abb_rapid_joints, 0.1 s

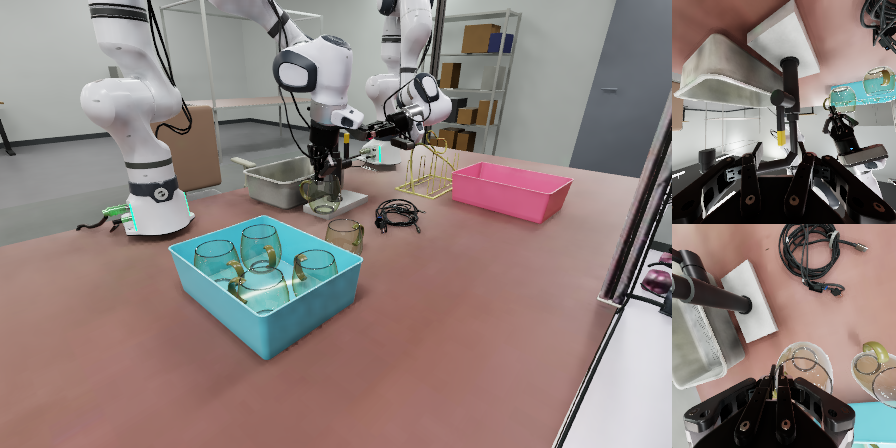R joints 27 1 14 -138 17 130 -44, 304 -196 154, -24 6 -97, 93 -25 -25, 8. L joints -11 2 -25 -151 -94 107 -26, 213 85 235, -39 -89 -23, 91 -41 3, 56. Camera 990 -823 429, -64 65 -40, 71 70 1
T_ROB_R: MoveAbsJ [27.0,1.1,14.4,-138.1,16.7,130.0,-43.8], vmax, fine, tool0;
T_ROB_R: g_MoveTo 8.1;
T_ROB_L: MoveAbsJ [-11.5,2.3,-25.0,-151.4,-94.4,107.0,-26.2], vmax, fine, tool0;
T_ROB_L: g_MoveTo 55.8;

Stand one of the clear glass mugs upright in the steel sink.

T_ROB_R: MoveAbsJ [26.9,-0.1,14.4,-138.8,16.6,129.8,-43.3], vmax, fine, tool0;
T_ROB_R: g_MoveTo 0.0;
T_ROB_L: g_MoveTo 56.2;
